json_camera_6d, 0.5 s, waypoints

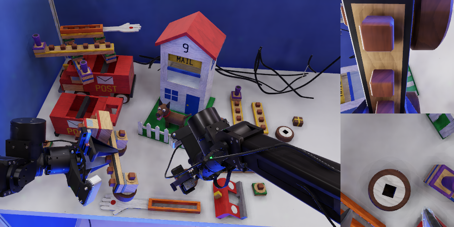R 59 146 719, -25 39 89, 82 -40 41, 65. L -140 98 691, 83 1 55, -38 73 56, 31. Camera 701, 3 -68 -73
{"right": {"position": [0.059, 0.146, 0.719], "rotation": [-0.516, -0.827, 0.221, 0.819, -0.402, 0.408], "gripper": 0.065}, "left": {"position": [-0.140, 0.098, 0.691], "rotation": [0.402, 0.681, -0.612, -0.383, 0.732, 0.564], "gripper": 0.031}}

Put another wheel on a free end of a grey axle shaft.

{"right": {"position": [0.048, 0.163, 0.757], "rotation": [-0.521, -0.825, 0.218, 0.816, -0.407, 0.409], "gripper": 0.065}, "left": {"position": [-0.140, 0.098, 0.691], "rotation": [0.401, 0.682, -0.611, -0.383, 0.731, 0.565], "gripper": 0.000}}
